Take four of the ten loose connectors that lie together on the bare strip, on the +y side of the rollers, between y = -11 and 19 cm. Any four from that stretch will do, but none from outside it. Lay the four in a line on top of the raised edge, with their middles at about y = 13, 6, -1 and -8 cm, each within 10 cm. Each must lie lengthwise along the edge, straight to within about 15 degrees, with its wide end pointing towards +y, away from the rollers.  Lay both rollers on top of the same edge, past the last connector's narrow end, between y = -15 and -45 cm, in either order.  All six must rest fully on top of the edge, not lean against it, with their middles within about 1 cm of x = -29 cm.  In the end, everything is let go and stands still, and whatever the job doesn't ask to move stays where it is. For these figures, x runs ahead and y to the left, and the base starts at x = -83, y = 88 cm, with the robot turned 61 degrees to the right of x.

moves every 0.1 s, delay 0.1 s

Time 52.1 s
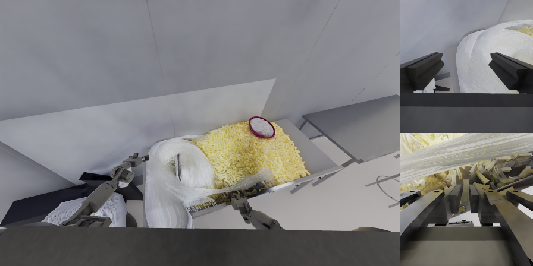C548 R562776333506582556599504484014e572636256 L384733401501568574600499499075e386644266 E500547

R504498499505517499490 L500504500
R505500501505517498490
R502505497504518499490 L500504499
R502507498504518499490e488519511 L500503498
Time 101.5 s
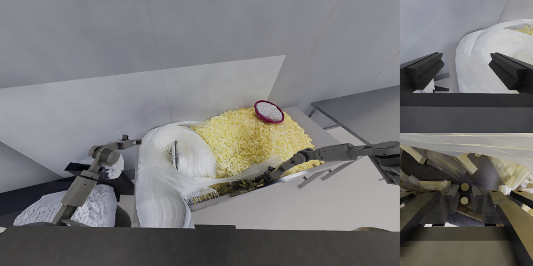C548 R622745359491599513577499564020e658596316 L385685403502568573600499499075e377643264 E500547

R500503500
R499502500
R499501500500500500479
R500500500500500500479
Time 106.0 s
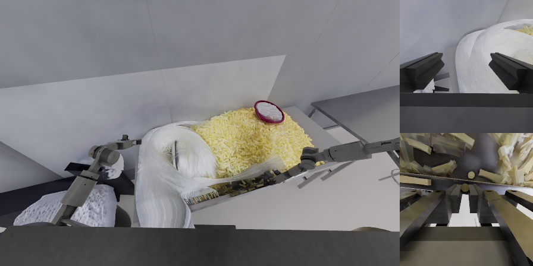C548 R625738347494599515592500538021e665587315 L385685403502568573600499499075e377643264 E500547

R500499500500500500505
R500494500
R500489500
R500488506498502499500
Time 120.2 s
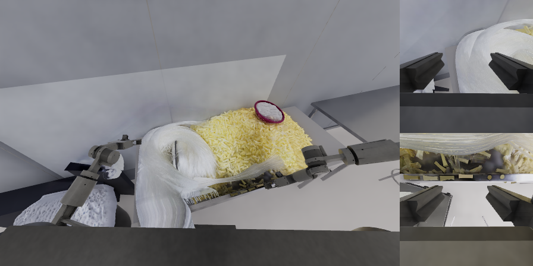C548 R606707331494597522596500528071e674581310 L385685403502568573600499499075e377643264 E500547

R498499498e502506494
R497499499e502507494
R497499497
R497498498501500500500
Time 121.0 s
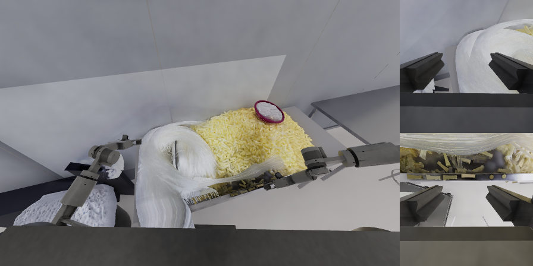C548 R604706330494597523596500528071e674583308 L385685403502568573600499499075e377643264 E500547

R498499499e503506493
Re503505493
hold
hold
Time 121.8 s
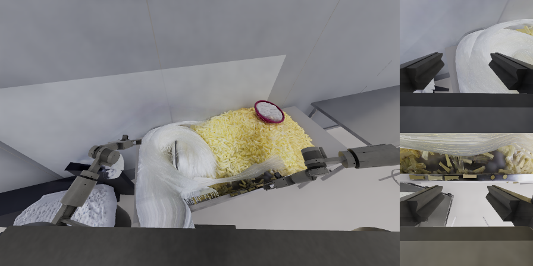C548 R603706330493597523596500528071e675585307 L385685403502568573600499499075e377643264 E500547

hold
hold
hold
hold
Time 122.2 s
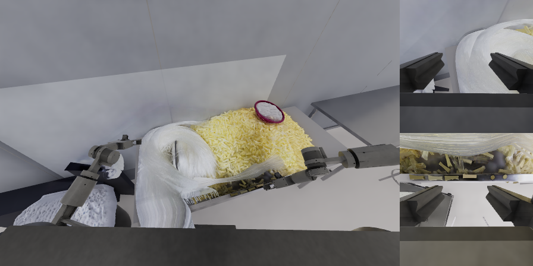C548 R603706330493597523596500528071e675585307 L385685403502568573600499499075e377643264 E500547

hold
hold
hold
hold
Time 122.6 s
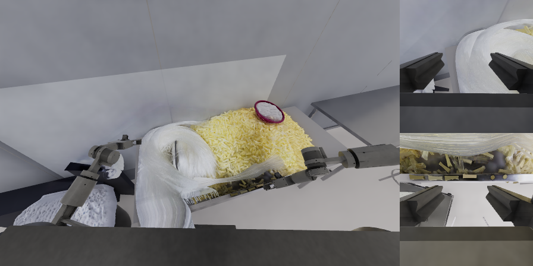C548 R603706330493597523596500528071e675585307 L385685403502568573600499499075e377643264 E500547

done
